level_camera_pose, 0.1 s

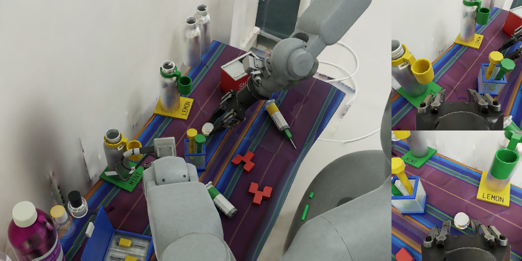R 42 1048 851, -61 79 -4, -5 0 100, 40. L -77 996 691, -11 75 65, 99 2 15, 41. Camera 1068, 0 78 62, 100 0 0
R510762463439579496495500600040 L481749423489575565599502515041

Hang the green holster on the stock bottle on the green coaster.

R514759465439579497495500600041 L480745431485572567598502520043
